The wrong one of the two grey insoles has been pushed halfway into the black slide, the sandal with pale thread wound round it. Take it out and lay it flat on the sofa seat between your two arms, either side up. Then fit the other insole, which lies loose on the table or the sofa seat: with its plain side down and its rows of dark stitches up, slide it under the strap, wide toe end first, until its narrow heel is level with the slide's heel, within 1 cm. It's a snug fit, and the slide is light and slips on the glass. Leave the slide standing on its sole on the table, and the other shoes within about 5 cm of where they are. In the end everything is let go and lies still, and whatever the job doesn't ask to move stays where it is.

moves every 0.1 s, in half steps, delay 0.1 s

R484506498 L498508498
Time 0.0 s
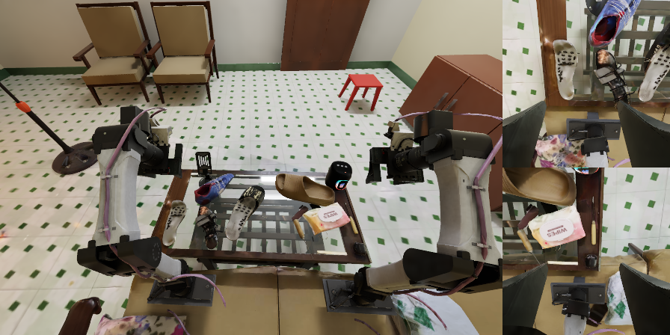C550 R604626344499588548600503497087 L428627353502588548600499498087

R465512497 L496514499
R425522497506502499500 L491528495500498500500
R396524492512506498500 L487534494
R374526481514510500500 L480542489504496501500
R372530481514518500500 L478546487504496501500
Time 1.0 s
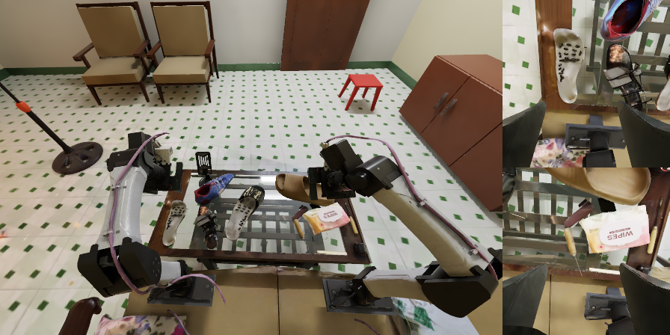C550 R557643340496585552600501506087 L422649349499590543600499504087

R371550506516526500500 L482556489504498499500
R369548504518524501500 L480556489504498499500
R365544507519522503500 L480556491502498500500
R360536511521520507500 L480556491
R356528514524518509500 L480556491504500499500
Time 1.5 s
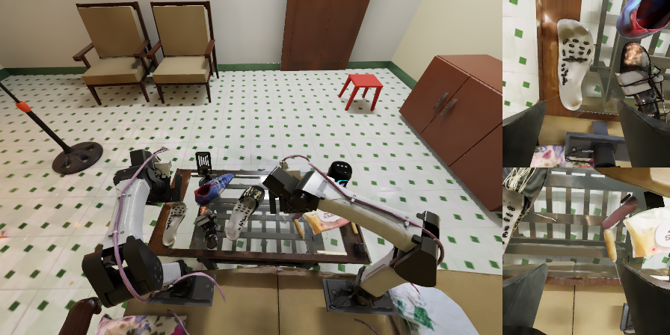C550 R528658337503584555600495502087 L417664347497591541600499508087

R354530514524518510500 L480558489504498499500
R352534513524516510500 L480556491
R356532512522514511500 L483554493504498499500
R362530511522512509500 L483552495
R396516510519512507500 L487538496502500498500
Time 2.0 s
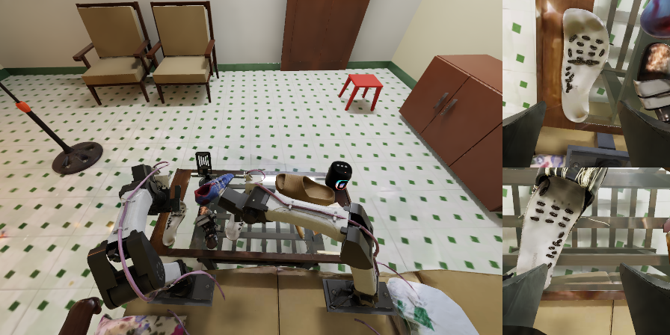C550 R495672337505579561600495498087 L412679344495591540599500512087

R425506510517510507500 L490528498
R457490511515508508500 L494516503
R476480512513508508500 L499508504
R487478510511506506500 L499502506
R489480510511504506500 L499500506
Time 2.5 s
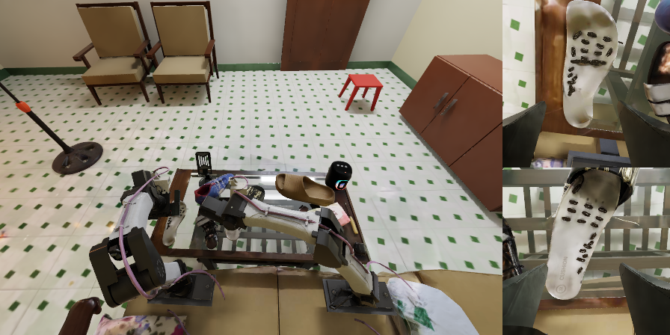C550 R487676337506577564600496495087 L411683343495592539599500512087

R489484508509504505500 L499500506
R491484507509504505500 L499500506
R489486506507502505500 L501500504
R494492503
R496496501
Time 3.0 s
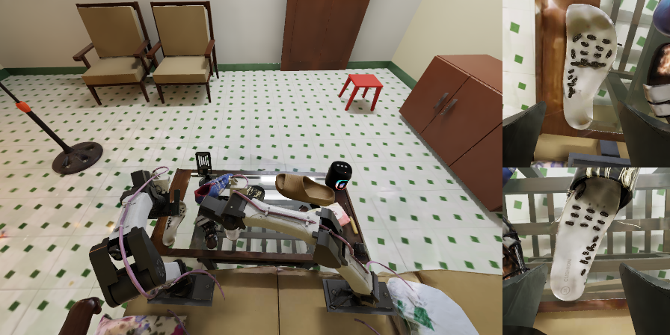C550 R486674338506575566600498493087 L411683343496591541599499511087

hold
hold
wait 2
R495508497495504505500 L498508490
R491516491489508508500 L499516480
R483536480476516516500 L501532453496500501500
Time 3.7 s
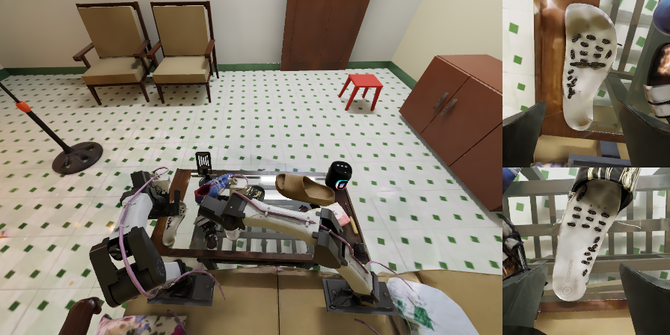C550 R485673338505575566600500492087 L411684343497592540599498511087

R479554469463522524500 L500538437496500501500
R476566463456528529500 L500540433496500503500
R474570460450530532500 L499542439
R481568469458526527500 L500538460500504502500
R491566479465522520500 L500532476
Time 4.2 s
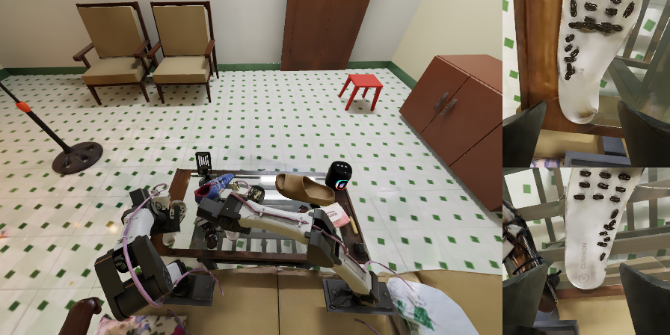C550 R479682332500586551597513479087 L411695329497594535599498514087

R508564485475514508500 L499522492
R513562490482508501500 L500518498
R517552495487506496500 L500510500
R520542499489504496500 L502506500
R520534499491504495500 L504504497
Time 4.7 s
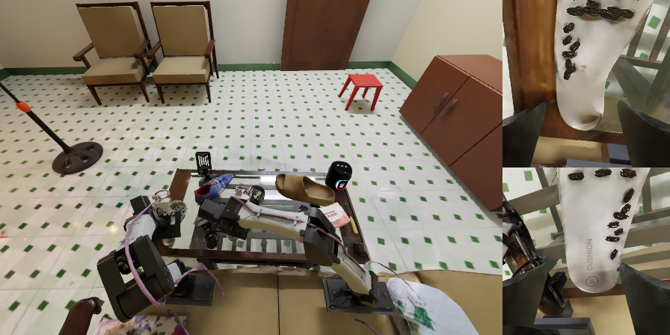C550 R476689330496590544594518472087 L411699327497593536599499512087

R520528499491502495500 L504504497
R520522501491502495500 L504504497
R520522501491502495500 L504504497
R520522501491502495500 L504504497
R520522501491502495500 L504504497
R516516502493502497500 L504504497
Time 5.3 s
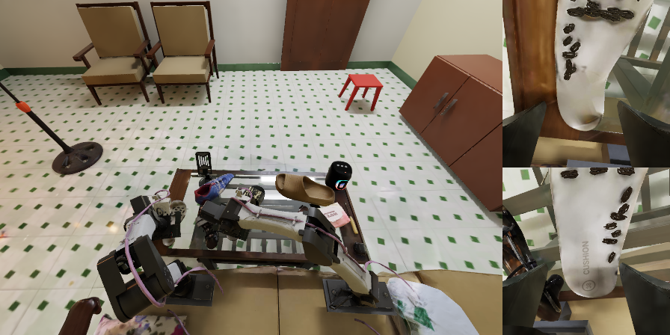C550 R477692330497591542594516471087 L411699328497593537599499512087

R508508501 L504504497
L504504497
L504504497
L504504497
L504504497
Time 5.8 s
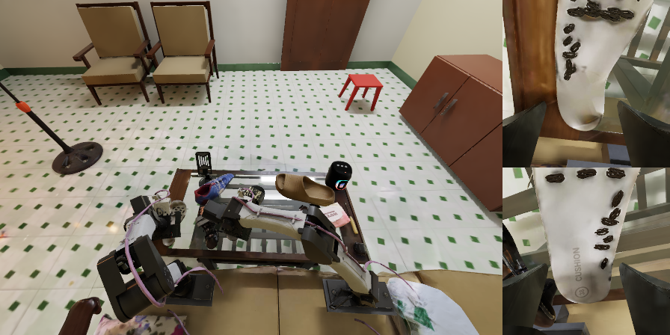C550 R479693330499592540594515470087 L411699328497593537599499512087

L504504497
R500498502500500500460 L504504497498500500460
R500498502500500500460 L504504497498500500460
R500498502500500500475 L503504493496500501460
R500498502500500500484 L503504493496500499460
R500498500500500500485 L503504493496500501460
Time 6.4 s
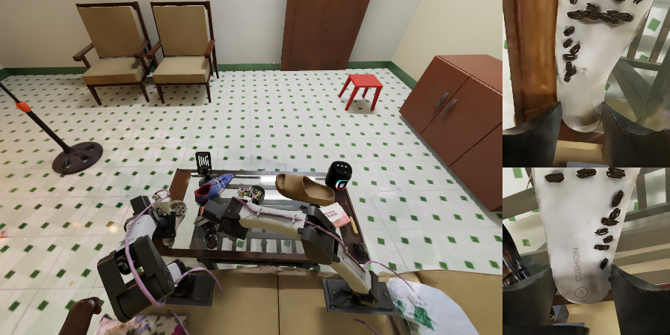C550 R479693330499592540594515470061 L411699328497593538599499512046

R500498500500500500485 L503504493496500501460
R498496498 L503500493496500499460
R495494493 L501498494
R491488481 L503484495
R485482470 L505468495
R479474455 L508438501
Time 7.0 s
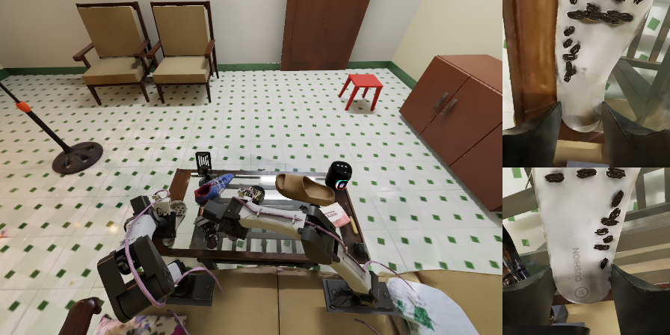C550 R479693330499592540594514469061 L412699327498593536599498512046

R472468439 L506410511505500505490
R474462421503498506490 L506392525511500508490
R477458415505496505490 L506378540518498511490
R501456417505480505490 L524392537520496511490
R522452420505466505490 L540408534524496510490
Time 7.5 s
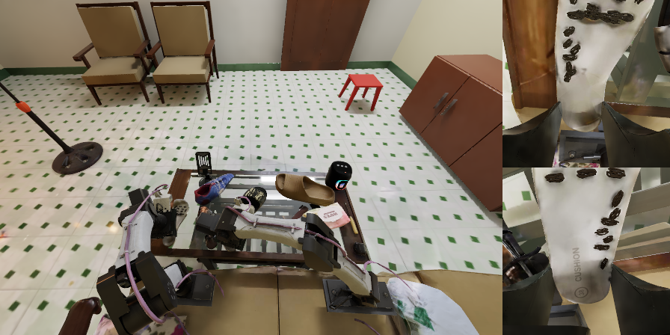C550 R478692317501593538595510472061 L417687325501595532599496509046

R551452425506444501490 L555426528528494510490
R566456427506426499490 L565436526530490508490
R579468423503410493490 L570446522529488506490
R586478418502400490490 L573458517525486504490
R588484416502394488490 L573472513523484503490
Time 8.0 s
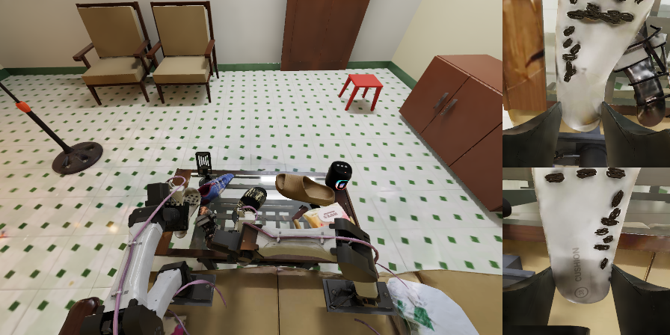C550 R491689304488592537599510507061 L432676329501588547600498502046

R590486413504392487490 L571480513523480503490
R588486416502390488490 L567480514525478502490
R588488416502390488490 L563478517525476502490
R579500419503394491490 L545478517524476500490
R573512420501400494490 L531478517522476501490
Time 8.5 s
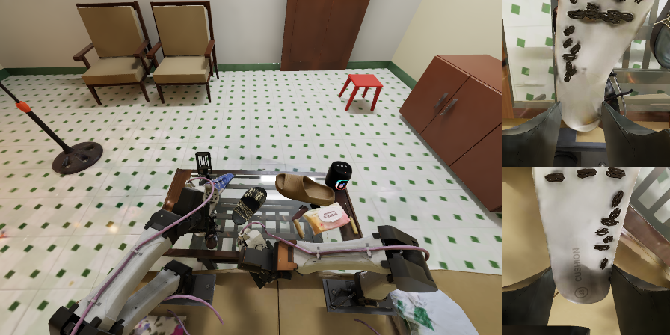C550 R511690288476594525576502565061 L450675330501583556600499499046

R557542426501416494490 L511480517516478502490
R542566433499430496490 L500482514514482500490
R531592437500446498490 L496480515512486500490
R529606439500456498490 L498480512512490500490
R530610445499464494490 L498480512510492500490
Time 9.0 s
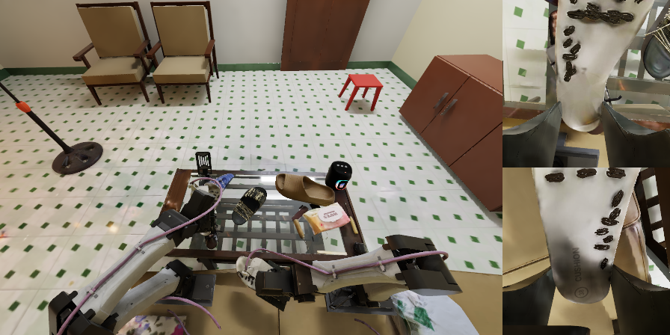C550 R520703276467594513540501592061 L453675330497581559600500506046

R533608452498470490490 L498480512510494498490
R523582466499478494490 L500482510508496499490
R518564473499484494490 L501484508506498499490
R513540482499488496490 L501486506
R508528485500490498490 L503488506
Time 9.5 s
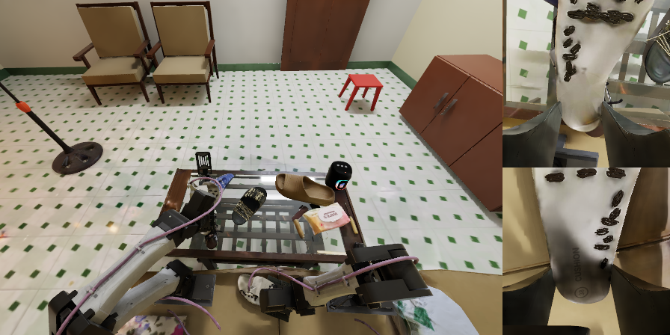C550 R524722271468594509528500596061 L453674331494580560600501509046

R506516485498492498490 L505488505
R506512485498492498490 L505490503
R506512485498492498490 L503492504
R506512485498492498490
R506512487498494498490
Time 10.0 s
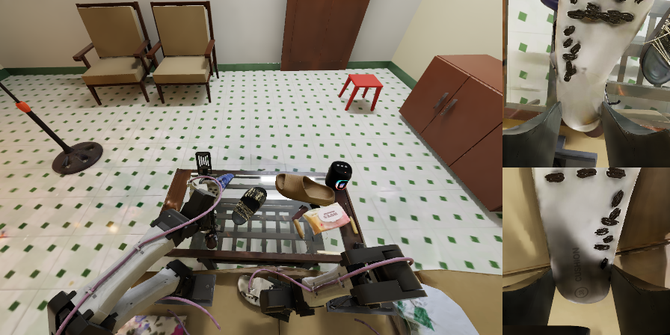C550 R524723270468594509527500596061 L453673332495579562600500509046

R506512487498494498490
R508512487498494498490
R508512487498494498490
R508512487498494498490
R508512487498494498490
R508512487498494498490
R508512487498494498490
R508512487498494498490
R508512487498494498490
R508512487498494498490
R506510487498494498524
R506510489500496498524
R505504493500498498518
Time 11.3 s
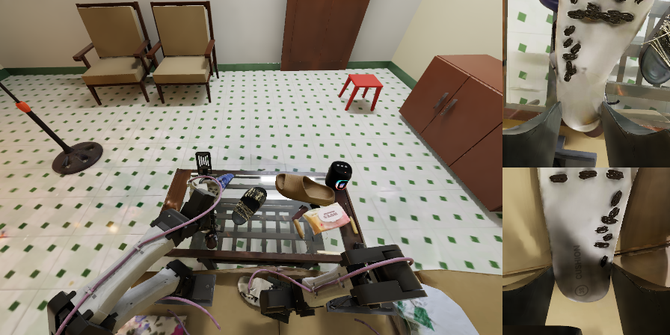C550 R523723270467594508527501596074 L453673332495579562600500508046

R510498500
R509474503501500496500
R506450501
R488406504501500506500
R465368507500502516500
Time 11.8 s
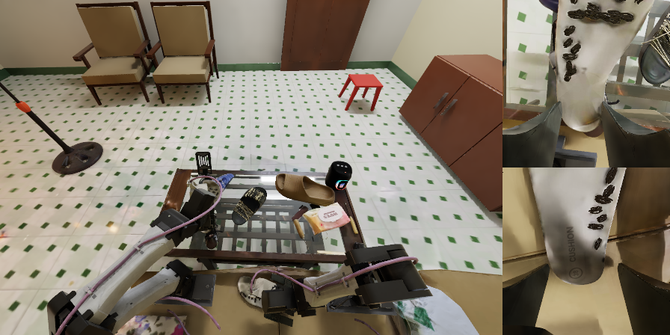C550 R529721270475596509526498596084 L453673332495579562600500508046

R456344517499504522500
R458336527499504522500
R468352556501502520500
R474370579501502518500
R485396612500500516500
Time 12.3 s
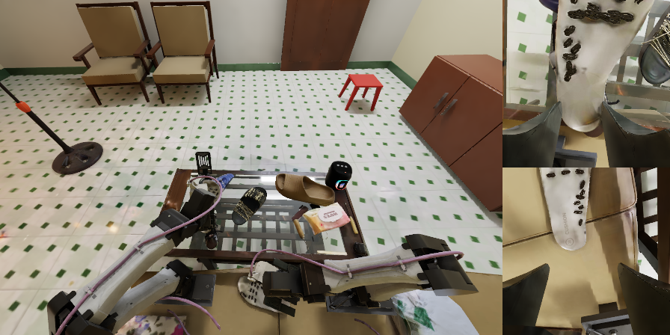C550 R527693278471595511533499594084 L453673332495579562600500508046

R490414631500496516500
R494424643502494516500 L507502495496506503490
R496424644502490516500 L513504492491514507490
R494426645502488514500 L526506482478532516490
R494436647502486512500 L538514470465550524490
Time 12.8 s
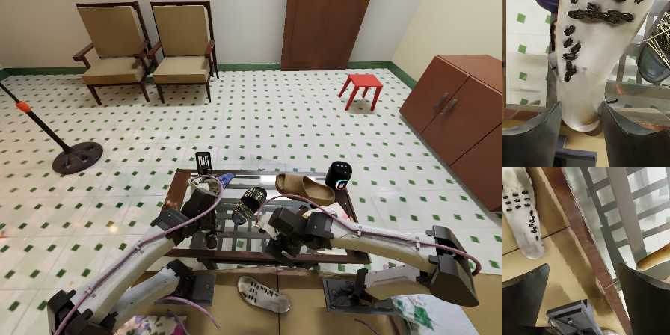C550 R528679309467593516544500590084 L454672332496580560600501505046

R488450644502486512500 L549516464456564527490
R480460643502488512500 L555516461452570530490
R467476639502488512500 L552518468456566527490
R459490638502490512500 L547520475463560522490
R454498635502494512500 L534526487474542514490
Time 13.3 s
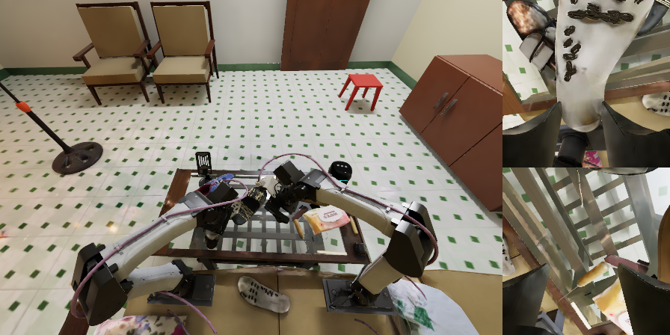C550 R527673343463591518546501589084 L464675326497594535592516463046

R452502635500496512500 L526530498483528509490
R454502633500498514500 L517528505490516504490
R454502633502498514500 L516526510494508501490
R459500614502498512500 L509520507496504501490
R460498597502498512500 L504516501
